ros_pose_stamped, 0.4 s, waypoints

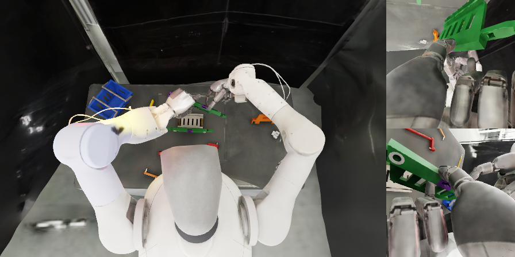R 468 -78 261, -65 46 -61, -71 -7 70, 18, tips -45 -80 196, -43 -106 196, -25 -77 96, -5 -80 91, 13 -87 82. L 470 -7 302, 40 -32 -86, 73 -45 51, 33, tips -47 75 196, -46 118 197, -25 77 98, -4 79 93, 14 85 83. Camera 47 2 1210, 32 -1 -95, -3 -100 0
right_pose: {position: {x: 0.4676, y: -0.0775, z: 0.2611}, orientation: {x: 0.592, y: -0.673, z: -0.432, w: 0.104}}
right_gripper: {position: 0.0184}
right_thumb: {thumb_x: -0.0454, thumb_y: -0.0800, thumb_z: 0.1964}
right_index: {index_x: -0.0434, index_y: -0.1061, index_z: 0.1961}
right_middle: {middle_x: -0.0255, middle_y: -0.0775, middle_z: 0.0964}
right_ring: {ring_x: -0.0053, ring_y: -0.0804, ring_z: 0.0908}
right_little: {little_x: 0.0129, little_y: -0.0866, little_z: 0.0815}
left_pose: {position: {x: 0.4699, y: -0.0072, z: 0.3020}, orientation: {x: 0.846, y: 0.462, z: 0.106, w: 0.244}}
left_gripper: {position: 0.0330}
left_thumb: {thumb_x: -0.0467, thumb_y: 0.0746, thumb_z: 0.1961}
left_index: {index_x: -0.0458, index_y: 0.1179, index_z: 0.1967}
left_middle: {middle_x: -0.0253, middle_y: 0.0771, middle_z: 0.0980}
left_ring: {ring_x: -0.0041, ring_y: 0.0792, ring_z: 0.0932}
left_little: {little_x: 0.0144, little_y: 0.0847, little_z: 0.0825}

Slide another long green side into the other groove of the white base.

right_pose: {position: {x: 0.4675, y: -0.0776, z: 0.2610}, orientation: {x: 0.592, y: -0.673, z: -0.432, w: 0.104}}
right_gripper: {position: 0.0000}
left_pose: {position: {x: 0.4804, y: -0.0144, z: 0.2819}, orientation: {x: 0.844, y: 0.465, z: 0.105, w: 0.245}}
left_gripper: {position: 0.0323}
